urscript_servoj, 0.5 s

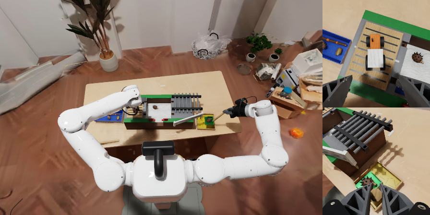R joints 1 -3 -16 -72 63 20 66, 418 -429 197, 40 61 -68, 65 -71 -26, 12. L joints -21 -47 22 -105 -169 10 73, 472 153 238, 35 11 -93, 28 -96 0, 62. Camera -173 -20 1273, 52 0 -86, -4 -100 -2
servoj([0.0207, -0.0530, -0.2844, -1.2602, 1.0928, 0.3500, 1.1440]) # right
rq_move(218) # right
servoj([-0.3748, -0.8213, 0.3909, -1.8362, -2.9416, 0.1680, 1.2820]) # left
rq_move(66) # left

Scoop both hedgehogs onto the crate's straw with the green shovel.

servoj([0.0475, -0.0191, -0.2676, -1.5480, 0.9721, 0.5366, 0.8822]) # right
rq_move(255) # right
